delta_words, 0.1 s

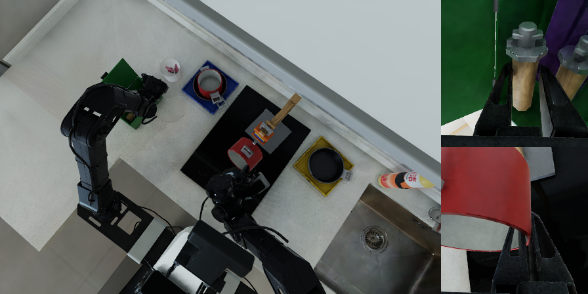R 88 753 57, 44 60 66, 58 37 -72, 5. L -329 840 315, -56 72 42, 63 70 -34, 21. Camera 900, 0 99 17, 100 0 0

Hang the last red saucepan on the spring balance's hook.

R right 0 tipaway 0 close 5 L right 0 open 12
